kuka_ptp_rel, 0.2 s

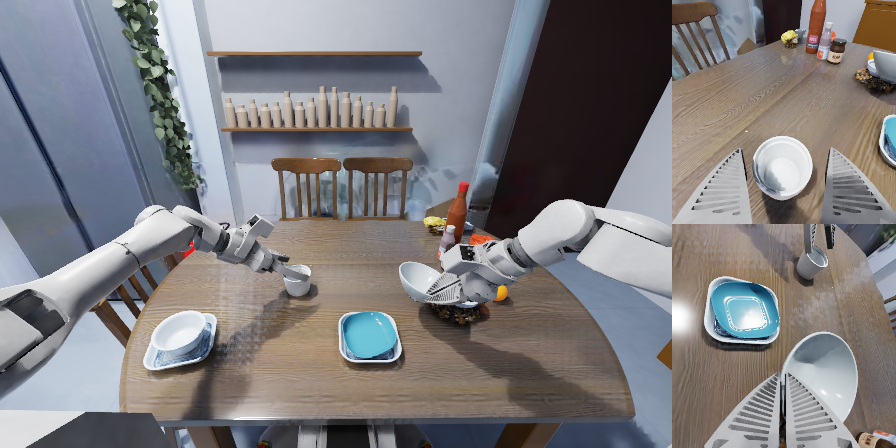R joints -78 -70 -11 -126 3 -31 58, 264 -208 121, 42 40 -82, 90 -6 43, 4. L joints 45 46 36 -80 -27 37 -48, 420 151 90, 43 -62 -65, -80 -59 3, 108. Base. Camera -243 24 592, 88 0 -47, 0 -100 0

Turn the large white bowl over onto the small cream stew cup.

R: PTP_REL {A1 -3.95, A2 1.23, A3 5.89, A4 4.36, A5 5.89, A6 5.01, A7 0.07}
R: GRIP(0.0)
L: PTP_REL {A1 0.11, A2 0.50, A3 -2.60, A4 -1.71, A5 -4.23, A6 5.26, A7 -0.74}
L: GRIP(94.9)
